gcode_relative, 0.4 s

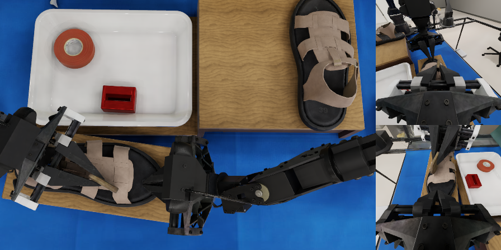R -116 62 94, 5 81 -58, 100 -6 0, 0. L -113 142 143, -38 -84 -39, -91 42 0, 3. Camera -162 12 777, 21 -2 -98, 1 -100 2

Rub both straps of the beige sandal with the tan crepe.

T1 G91 G1 X0.6 Y0.0 Z0.0
T2 G91 G1 X-1.5 Y-19.6 Z-2.5 A0.1 B0.1 C0.1 S0.0
